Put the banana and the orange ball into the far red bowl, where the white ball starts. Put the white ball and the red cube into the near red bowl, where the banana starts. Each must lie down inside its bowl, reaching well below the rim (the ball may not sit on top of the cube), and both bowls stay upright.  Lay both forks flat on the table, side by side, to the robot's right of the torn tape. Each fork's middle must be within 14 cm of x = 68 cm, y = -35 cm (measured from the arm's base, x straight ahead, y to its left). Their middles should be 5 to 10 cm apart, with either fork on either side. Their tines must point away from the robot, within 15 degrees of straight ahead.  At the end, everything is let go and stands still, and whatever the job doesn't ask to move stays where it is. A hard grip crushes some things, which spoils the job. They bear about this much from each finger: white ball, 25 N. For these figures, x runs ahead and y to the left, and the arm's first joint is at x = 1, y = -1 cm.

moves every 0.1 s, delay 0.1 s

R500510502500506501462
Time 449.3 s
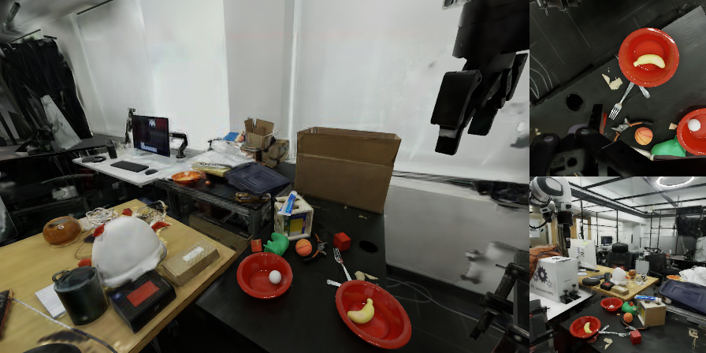C522 R572520318518598513414522455087e663426252

R499521503499512501462
R498534506499517502465
R497543508498520503474
R496547509498522503484
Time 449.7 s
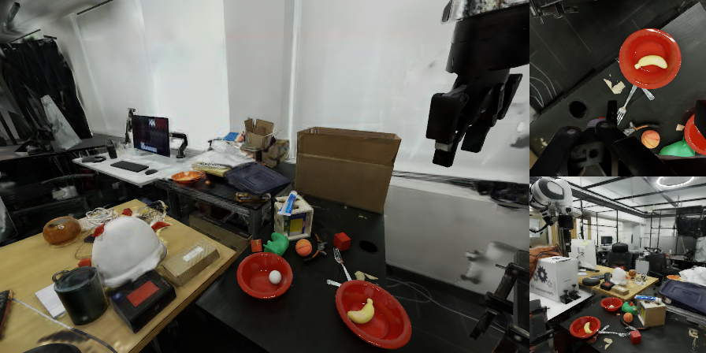C522 R573527319518598511409520465057e660425254

R496548509498522503493
R496548508498522503500
R495548508499522503500
R495547507499523503500
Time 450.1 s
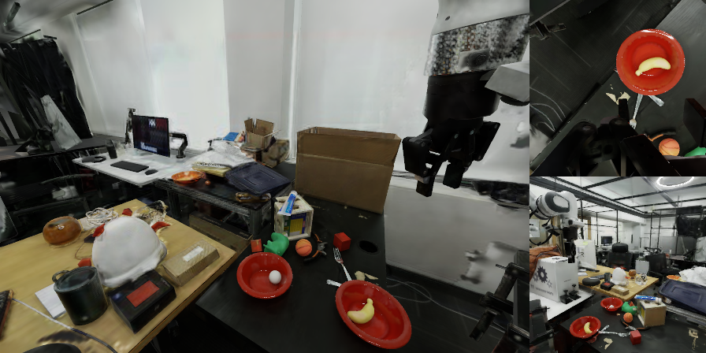C522 R572542322517598506403518484050e653424260

R495547507499523503500
R495547508499522504500
R496547508499522504500
R496548509500522503500
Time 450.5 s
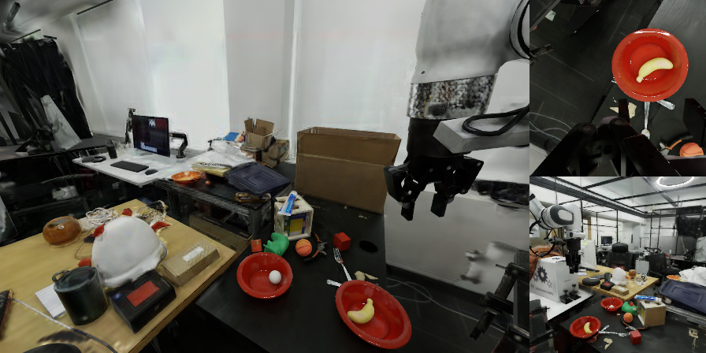C522 R572556324514599501401514505050e645423269

R496548509500522503500
R496548510500522502500
R496549510500521502500
R496549510501521502500
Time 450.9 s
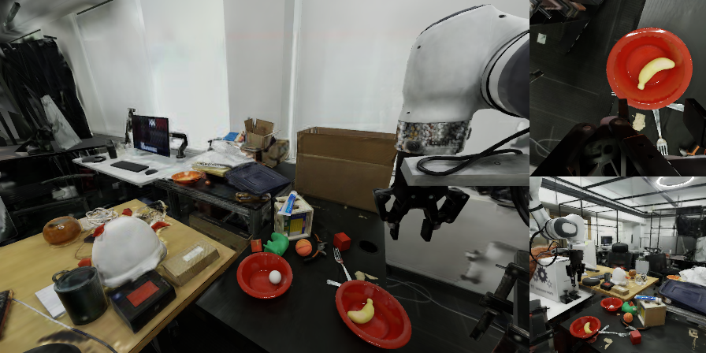C522 R571569326511599499404511527050e637424281

R496550510501521503500
R496550510500522503500
R496550511500522503500
R496550512500522503500
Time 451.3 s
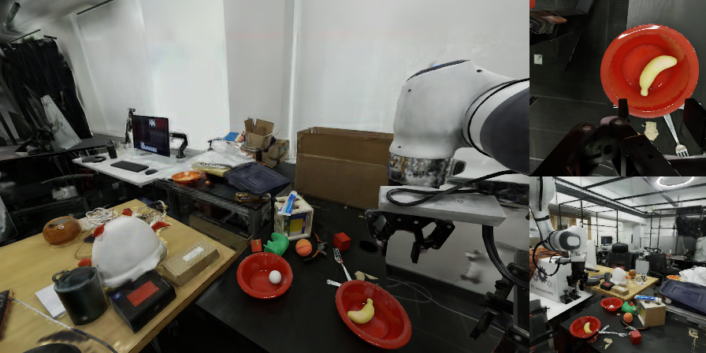C522 R571583328508600497411508546050e630429294

R494550513501522503500
R493550512501522502500
R492550511501521502500
R492551511502521502500
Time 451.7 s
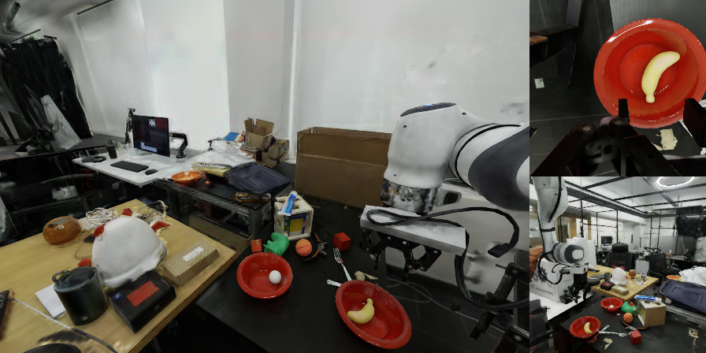C522 R571595330505600497422506562050e624435305

R492549512502520502500
R494537510502515501500
R494532510502513501500
R494527511502513501500
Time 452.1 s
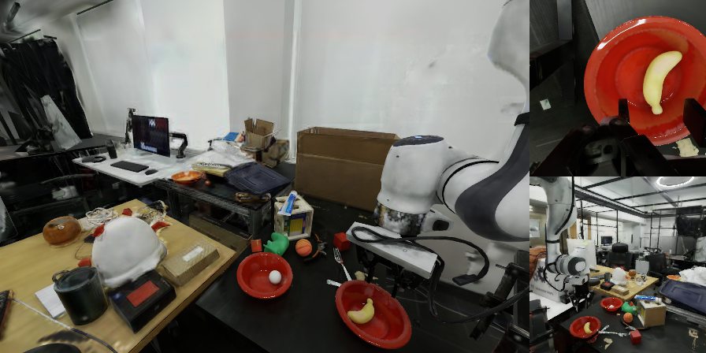C522 R570609332503600496435505576050e613444313

R495524511503512501500
R495520509502510501500
R496517508502510501500
R496514507502510501500
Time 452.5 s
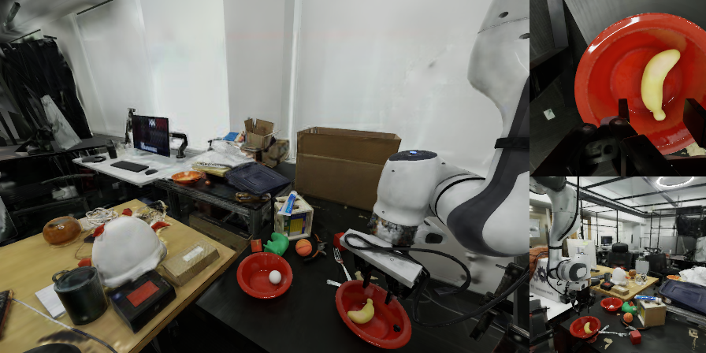C522 R570616333502600497443503582050e608449315

R496513508502511501500
R496512507502510501500
R497509506502508501500
R497508506502507501500
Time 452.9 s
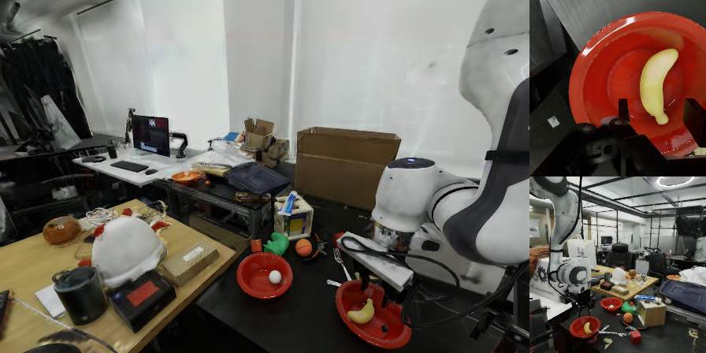C522 R569619334501600498450502586050e605452315

R497508506502507501500
R497507506502506500500
R497505505502505500500
R497503505502503500500
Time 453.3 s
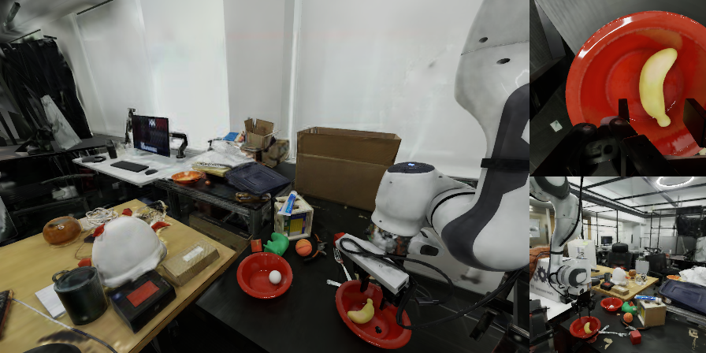C522 R569621334500600499453501588050e603454315

R497502505
R498501505
R498501505
R499501504
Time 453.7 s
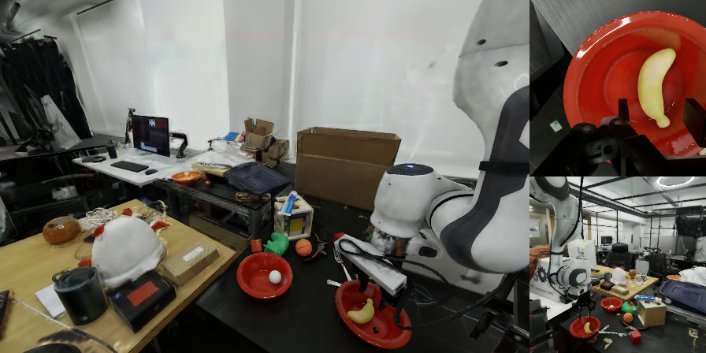C522 R569621335500600499454501589050e602454315

R499501502
hold
hold
hold
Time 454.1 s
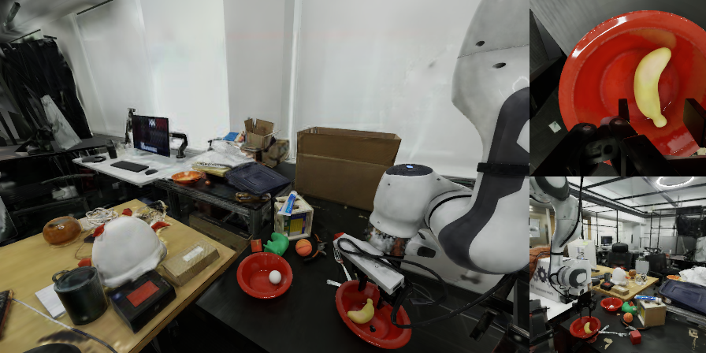C522 R569621335500600500455500589050e601455315

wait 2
R501508502
R502517503
R502529504
R502536504499499500500
R501532503
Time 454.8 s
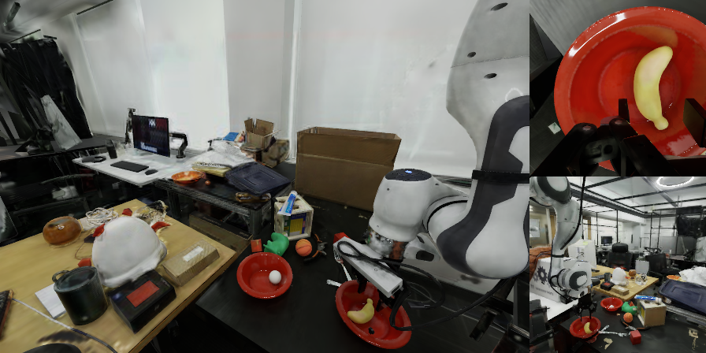C522 R570625336500600500456500590050e599458316

R499530503
R499525503
R498521503
R499516502
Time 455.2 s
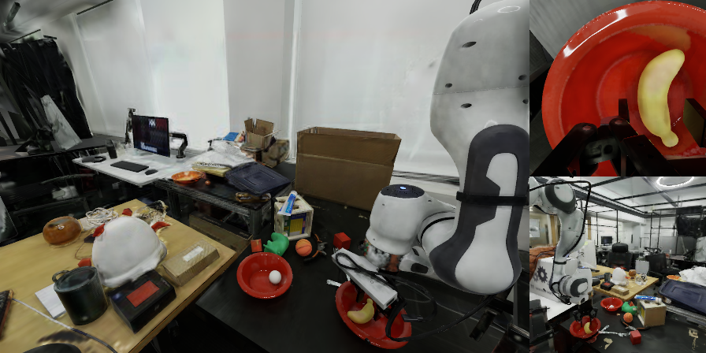C522 R570634336500600499456501590050e596466318

R499513501
R499511501
R499511501
R499509501
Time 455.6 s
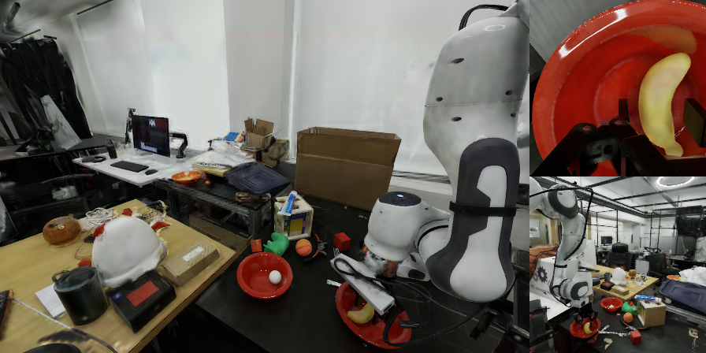C522 R570638337500600499457501590050e594470320

R499509501
R500510501
R500507501
R500505501
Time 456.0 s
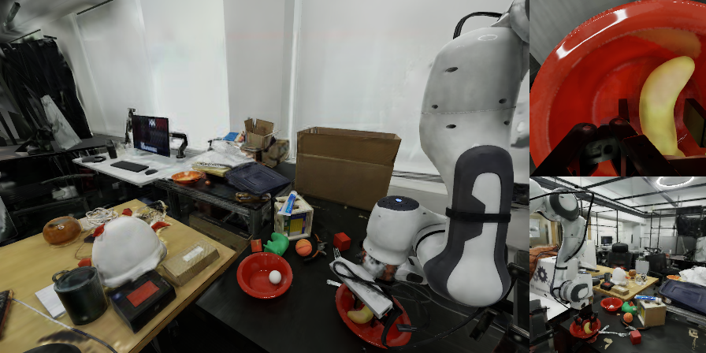C522 R570641337500600499457501590050e593473320

R500502501500497500500
R499501501500497500500
R500500500500497500500
hold
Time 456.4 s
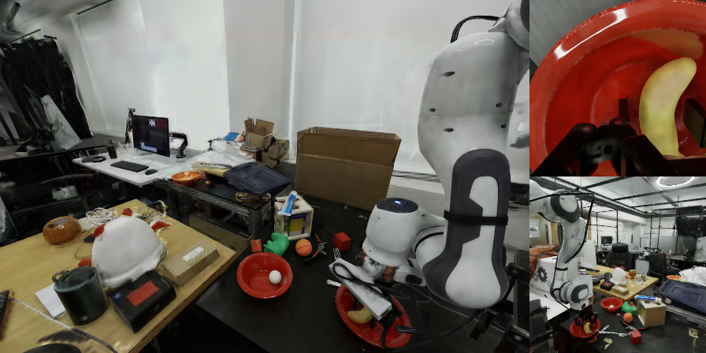C522 R569641337500600500456500590050e592474320

hold
hold
R500500500500499500460
R500500500500500500460
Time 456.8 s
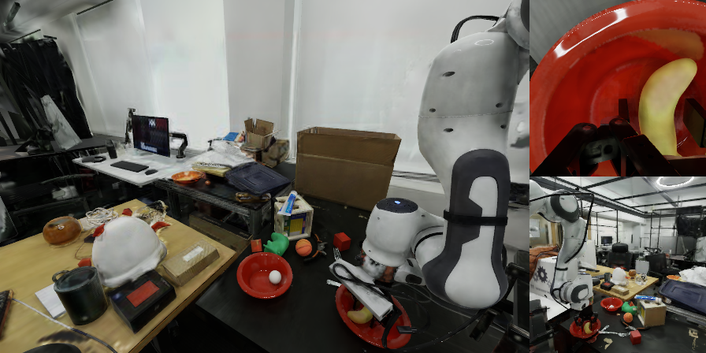C522 R570641337500600500454500589048e592474320

R500500500500500500460
R500500500500500500467
R500500499500500500475
R500500499500500500478
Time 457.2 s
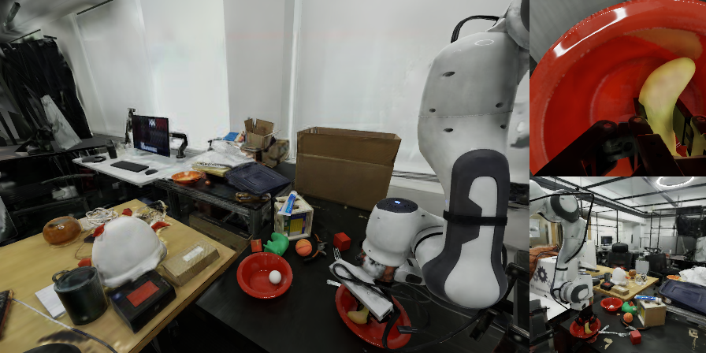C522 R570641337500600500454500589027e592473320

R500500499500500500478
R500489499500500500478
R500478499
R499464500500498500490
R499450500500497500490
R493445502500490499490
